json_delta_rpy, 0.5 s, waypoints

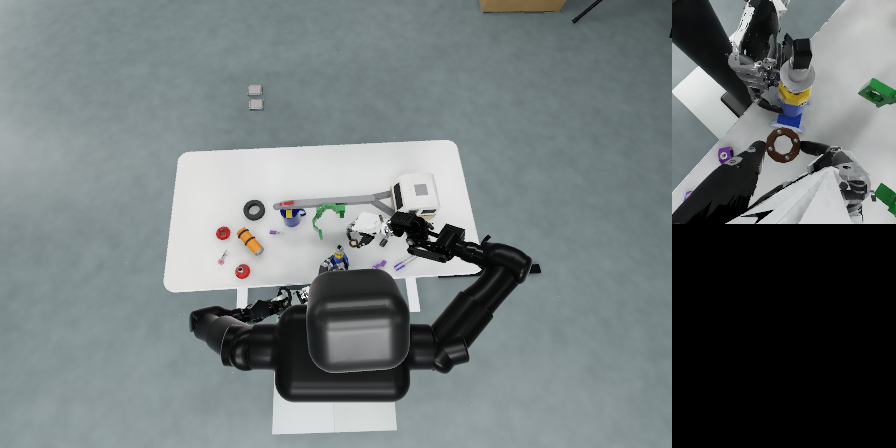R 325 -48 159, -36 37 -86, 72 69 0, 30, tips -17 118 199, -17 165 214, -29 117 165, -49 121 160, -70 124 156. L 292 3 77, 94 -24 -23, -26 -97 -3, 32, tips 20 104 206, 21 167 209, 30 114 158, 51 119 153, 72 125 149. Camera 2 26 1207, 35 -1 -94, 0 -100 1

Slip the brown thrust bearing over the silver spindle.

{"right": {"position": {"x": -16.5, "y": 33.0, "z": 74.3}, "rotation": {"roll": -0.3, "pitch": -1.5, "yaw": -3.6}, "grip": 0.00, "thumb": {"thumb_x": 0.0, "thumb_y": -0.4, "thumb_z": 0.1}, "index": {"index_x": 0.0, "index_y": 0.2, "index_z": 0.0}}, "left": {"position": {"x": 0.0, "y": -0.1, "z": 0.1}, "rotation": {"roll": 0.0, "pitch": 0.0, "yaw": 0.1}, "grip": 0.00, "thumb": {"thumb_x": -0.1, "thumb_y": -0.5, "thumb_z": 0.0}, "index": {"index_x": 0.1, "index_y": -0.8, "index_z": 0.0}, "middle": {"middle_x": -0.1, "middle_y": 0.0, "middle_z": -0.2}}}
